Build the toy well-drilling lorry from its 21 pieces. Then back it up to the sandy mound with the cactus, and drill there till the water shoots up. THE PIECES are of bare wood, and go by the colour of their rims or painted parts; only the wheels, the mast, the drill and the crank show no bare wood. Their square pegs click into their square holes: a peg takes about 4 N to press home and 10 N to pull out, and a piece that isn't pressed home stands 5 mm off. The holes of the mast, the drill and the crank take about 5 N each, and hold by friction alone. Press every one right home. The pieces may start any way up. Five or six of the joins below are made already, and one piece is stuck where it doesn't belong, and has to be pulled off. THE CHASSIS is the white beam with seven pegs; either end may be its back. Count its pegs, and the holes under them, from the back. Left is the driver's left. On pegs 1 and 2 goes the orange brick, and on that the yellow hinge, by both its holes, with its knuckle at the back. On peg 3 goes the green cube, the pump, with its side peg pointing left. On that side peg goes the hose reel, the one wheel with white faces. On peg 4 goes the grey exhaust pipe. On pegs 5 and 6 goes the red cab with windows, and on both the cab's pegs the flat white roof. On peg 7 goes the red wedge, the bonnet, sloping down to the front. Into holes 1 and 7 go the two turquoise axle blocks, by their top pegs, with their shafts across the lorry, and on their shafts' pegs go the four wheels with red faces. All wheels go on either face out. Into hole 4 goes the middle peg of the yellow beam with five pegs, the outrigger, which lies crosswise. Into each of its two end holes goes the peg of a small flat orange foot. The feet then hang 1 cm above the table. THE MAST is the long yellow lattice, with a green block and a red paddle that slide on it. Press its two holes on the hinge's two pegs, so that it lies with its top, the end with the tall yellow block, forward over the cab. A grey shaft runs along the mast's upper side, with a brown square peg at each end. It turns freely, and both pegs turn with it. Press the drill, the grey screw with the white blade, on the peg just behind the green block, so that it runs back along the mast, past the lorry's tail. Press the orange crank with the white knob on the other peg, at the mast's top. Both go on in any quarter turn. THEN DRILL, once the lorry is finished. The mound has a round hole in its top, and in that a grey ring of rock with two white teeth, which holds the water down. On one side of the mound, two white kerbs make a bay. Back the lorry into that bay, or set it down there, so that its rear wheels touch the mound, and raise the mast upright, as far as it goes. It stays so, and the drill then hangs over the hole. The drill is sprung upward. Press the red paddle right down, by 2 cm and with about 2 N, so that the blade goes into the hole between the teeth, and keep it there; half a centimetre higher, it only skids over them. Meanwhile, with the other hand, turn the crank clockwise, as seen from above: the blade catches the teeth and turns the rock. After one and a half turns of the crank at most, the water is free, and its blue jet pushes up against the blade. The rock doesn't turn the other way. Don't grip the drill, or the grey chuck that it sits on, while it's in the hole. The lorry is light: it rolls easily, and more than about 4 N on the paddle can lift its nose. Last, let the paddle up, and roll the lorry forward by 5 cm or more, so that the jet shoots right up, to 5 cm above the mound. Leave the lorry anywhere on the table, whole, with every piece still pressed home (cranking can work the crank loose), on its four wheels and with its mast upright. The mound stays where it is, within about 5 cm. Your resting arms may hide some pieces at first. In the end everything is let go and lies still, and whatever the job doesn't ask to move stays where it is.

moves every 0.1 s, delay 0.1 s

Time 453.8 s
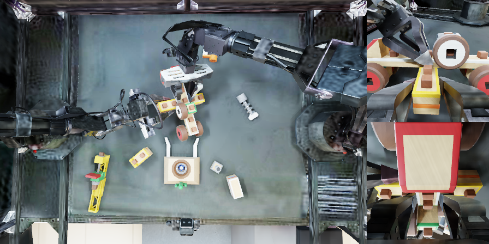C588 R495659273486577438411463474031 L485660270588539529468501595030

R498496506 L499500504
R498497506 L498501504
R498497506 L498500503
R498497505 L499500503
R498497506 L499501503
R498498506 L498501503
R498497505 L498501503
R498497506 L499501503
R498498506 L498501503
R498497506 L498501503500499500514
R498498506 L499501503500498500514
R499498505 L498501503500499501512
R497498507 L499501502
R496498507500502502490 L499501502
R496498507500502502490
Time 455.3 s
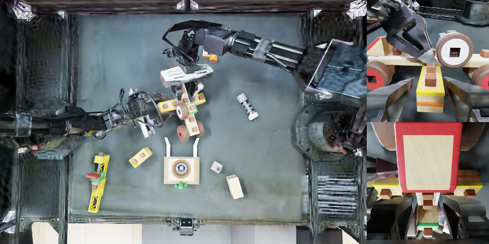C588 R495658273487577437411463474031 L485661270587539530467501594043

R497498507
R497498506
R497497506
R498498506 L490494495
R497497507 L479489489500501500500
R498497506 L471478484499502500500
R498498505 L470469481498503501500
R497497506 L482459471494510502500
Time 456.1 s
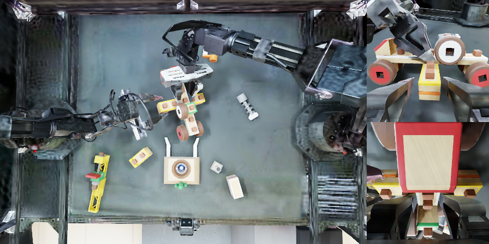C588 R495658273486577438411463474031 L479655268587539530468501595043

R497497505 L494452460489516502500
R498498505 L497447455489520503500
R498498506 L497441452491522503500
R498490504 L486439458495521505500
R498481500500500500490 L476439465499519506500
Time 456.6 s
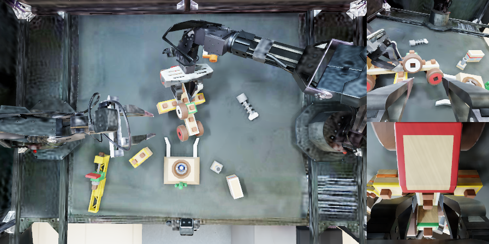C588 R495658273486577438411463474031 L474634251589545501492513599043

R496477497501505494490 L463442478503514507500
R494473494502509490490 L455445488506511508500
R491478492504513487490 L448451499508506508500
R492485491504514485490 L444458506508502508500
R491490492505515486490 L448466511507499507500
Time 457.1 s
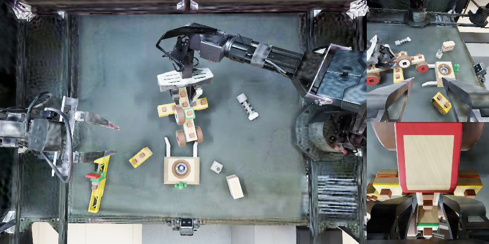C588 R495654268495579439403481483031 L455611244583555489508508599043

R493494493505516486490 L453473513506498506500
R493501496505513489490 L464481511505497505500
R494506499504510493490 L473486510503496504500
R494513503502506497490 L487491505502498502500
R495517505501504499490 L496495500
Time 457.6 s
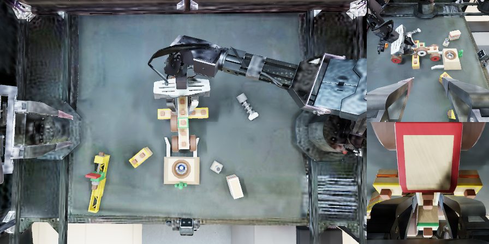C588 R493655263501584445400500498031 L437603250579562497504500600043

R497513507500503500490 L502497498
R498508506 L503497497
R499504506 L503497497
R499503506 L503498497
R499503506 L503497497
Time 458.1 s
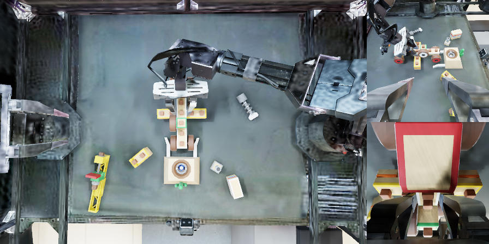C588 R493658263500584446400500500031 L435602250579562498503499600043

R499502506 L504497498
R499502506 L504497498
R499502505 L504497498
R499502506 L504498498
R499502506 L504498498
R499502506 L504498498
R499502506 L504497498
R499502506 L504497498
R498501506 L504497498
R499502505 L504497498
R499505507499503499490 L504497498
R499507509498504499490 L504497498
R499509509498504499490 L504497498
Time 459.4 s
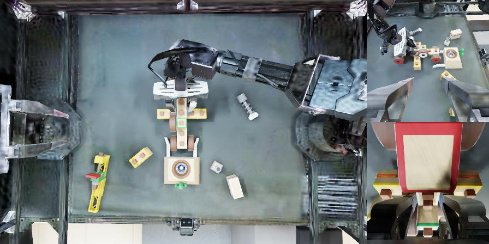C588 R493659263500584446400500500031 L435602250579562498504499600043

R498509508498503499490 L504497498
R499508510499503500490 L504497498
R499508509 L504497498
R498508509 L504497498
R499509509499503500490 L504497498
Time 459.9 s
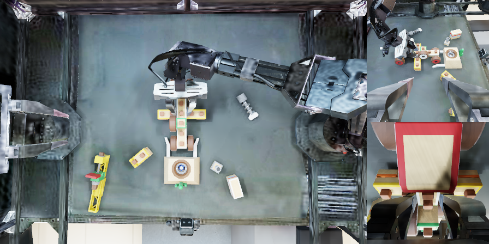C588 R493662263500583445400501500031 L435602250579562498504499600043

R500507508499503499490 L504497498
R500504508499503500490 L504497498
R499503509499503500490 L504497498
R499502509499503500490 L504497498
R499502509 L504497498
R499503509 L504497498
R499502509 L504497498
R499502509 L504497498
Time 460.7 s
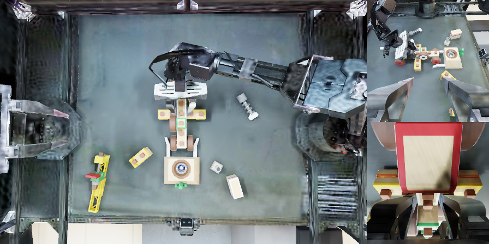C588 R493663263500583445400501501031 L435602250579562498503499600043

R499502509 L504497498
R499503509 L504498498
R499502508 L504497498
R499502508499503500490 L504497498
R499502509 L504497498
R500502507 L504497498
R500502505 L504497498
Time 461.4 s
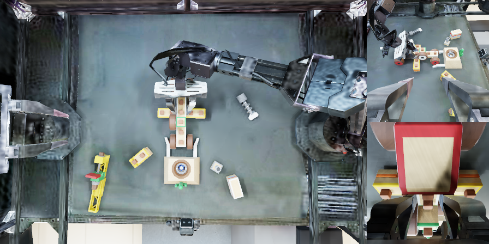C588 R492663264499583444400500502031 L435602250579562498503499600043

R500502504 L504499498
R500502503 L502500499
R500502504 L502500499
R500502504 L502500499
R500502503 L502500499
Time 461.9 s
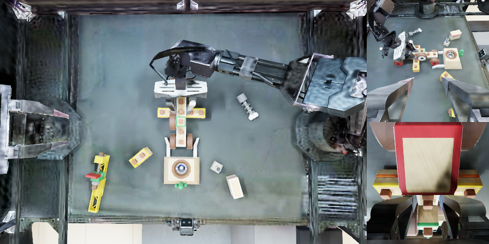C588 R492663264499583444400500502031 L436602250579562498504499600043

R501502502
R500501503 L502500499
R500501503 L502500499
R500502503 L502500499
R500501503 L502500499
R500501503 L502500499
R500501497 L502500499
R500502492 L502500499
R500502486501500499490 L502500499
R500501482 L502500499
R500502479 L502500499
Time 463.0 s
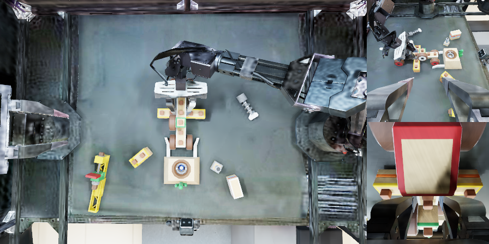C588 R492663263498582443400500503031 L436602250579562498504499600043

R500502479502499499490 L502500499
R501502484 L502501499
R501502489
R501502493
R501501496 L502500499
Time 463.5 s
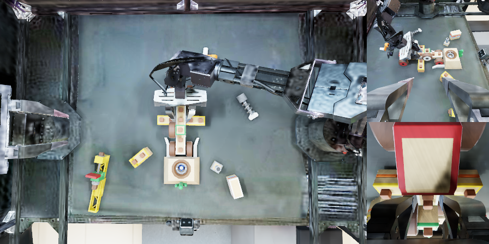C588 R492663258499583444400501503031 L436602250579562498504499600043

R501502496 L502500499
R501502496
R501502496
R501501495
R501501496
R501501496
R501501497
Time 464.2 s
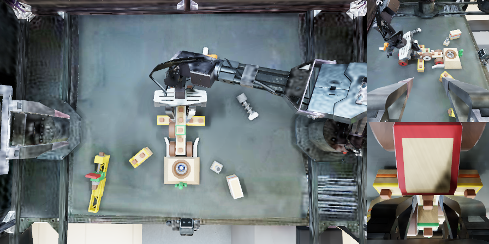C588 R492663258499583444400501503031 L436602250578562497504499600043

R501501496
R501501497
R501501497
R501502496
R500501499
R499500501500500500490
R498500500500500500514
R498500501500500500505
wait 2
R498498501
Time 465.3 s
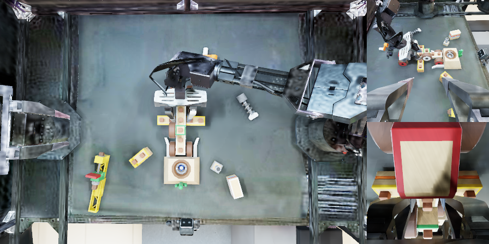C588 R492664258500583444400501503036 L436602249578562497504499600043

R498497499
R498498500
R498498500
R497498501
R497484504
R498472507
R505452503505494508500
R510435500509489515500
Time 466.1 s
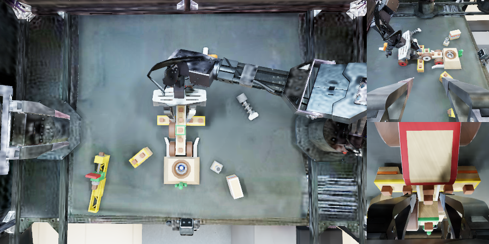C588 R492660258501583444400502501036 L436602249578562497504499600043

R520426493514483522500
R528428485517479524500
R534434481519477525500
R538439481519476525500
R543446485519477524500
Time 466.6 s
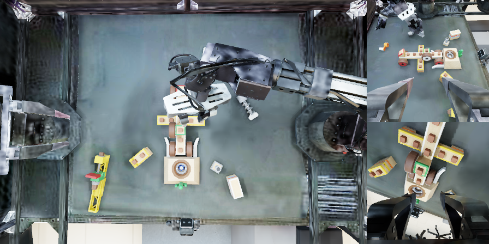C588 R502631254485591462408473472036 L436602249578562497504499600043

R546450487520477524500
R549458489521477523500
R550463489522477523500
R551471492522477522500
R552475493523477521500
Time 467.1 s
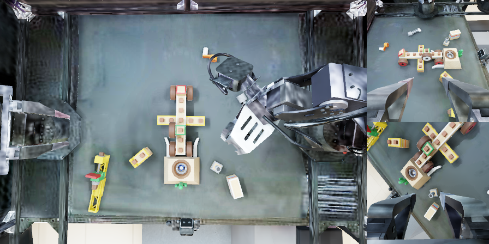C588 R522610248461590481439459432036 L436602249578562497504499600043

R552482496524479520500
R550487498524479520500
R547493499524479520500
R545499502524481518500
R537503502522484516500
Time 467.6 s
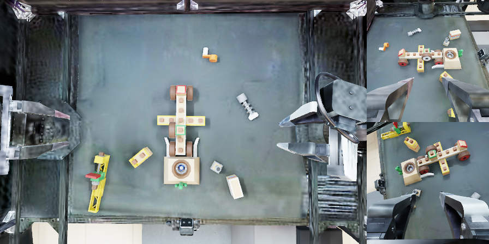C588 R546600247435576495478476406036 L436602249578562497504499600043

R530506503520486513500
R521509503516490509500
R514510503512493507500
R506510501507495503500
R499509501504498499500
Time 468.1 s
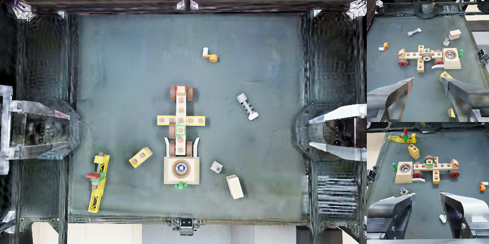C588 R559599248421562501498498400036 L436602249578562497504499600043

R496508500501500497500
R495508500500500497500
R495508500500500497500
R495507501
R495508501501500497500
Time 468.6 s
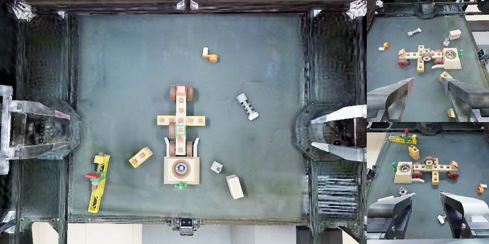C588 R559599247421561501499500400036 L436602249578562497504499600043

R495508501500500497500
R495508500500500497500
R495508501
R495508501500500497500
R495508501
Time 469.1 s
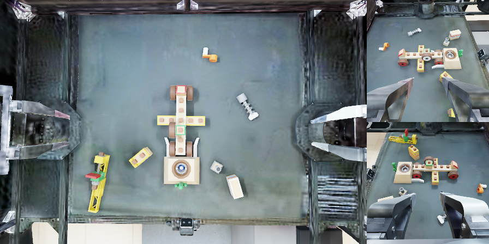C588 R559599247421561501499500400036 L436602250578562497504499600043

R495508501501500497500
R495508501501500497500
R495508500500500497500
R495507500
R495509500500500497500
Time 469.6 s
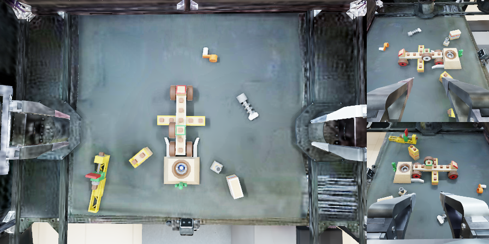C588 R559599248421561501499501400036 L436602250578562497504499600043

R495508501500500497500 L504504499504504502509
R495508501500500497500 L508509497509508504509
R495508501500500497500 L514516494516515507505
R495507501500501497500 L518520492522520509500
R495507501500501497500 L520524490524523511500
R495508500500500497500 L520523490524525510500
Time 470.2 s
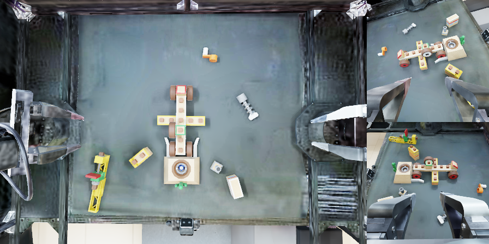C588 R559599248421561501498500400036 L441608248571570497524480595051

R495507500 L519524489524526510500
R495508500500500497500 L518525489523526510500
R495508501500500497500 L517525487522527509500
R495508501501500497500 L516526487521527509500
R495508501501500497500 L515526486521528509500
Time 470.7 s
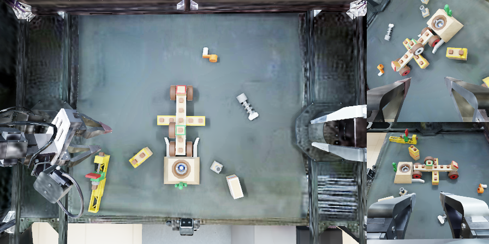C588 R559599247421561501499500400036 L449620244557582498564457564051

R495508501500500497500 L513526485520529509500
R495508500500500497500 L511526485519529509500
R495508500500500497500 L510527485519529509500
R494508500500500497500 L509527485518530509500
R495508500500500497500 L508528484517530509500
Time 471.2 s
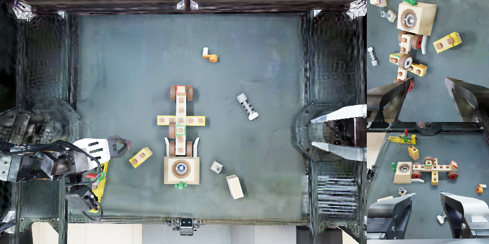C588 R559599248421561501498500400036 L454633238543590503589457514051

R495508500500500497500 L506528484516530509500
R495507500 L505527484516530509500
R495508500500500497500 L503528484516531510500
R494508500500500497500 L502529485515531510500
R495508500500500497500 L500529485514531510500
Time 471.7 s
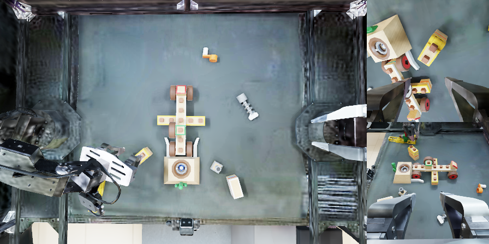C588 R559599248420561502498500400036 L457648232530595509589476461051

R495508500500500497500 L499528486513530510500
R495508500500500497500 L498526488511526509500
R495508500500500497500 L497524490509523507500
R495508500500500497500 L499521495506514504500
R495508500500500497500 L499521498503507502500
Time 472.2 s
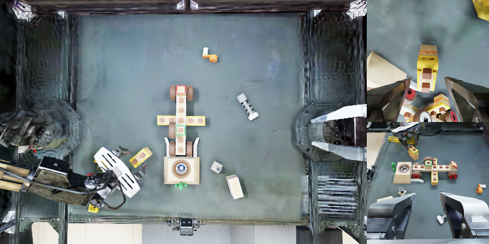C588 R559599248420561502498500400036 L457661227521597516567497426051

R495508500500500497500 L498513501501503501500
R495509500500500496500 L496506502
R495508500500500497500 L494501503
R495508500500500497500 L494499503
R494508500500500497500 L494499504
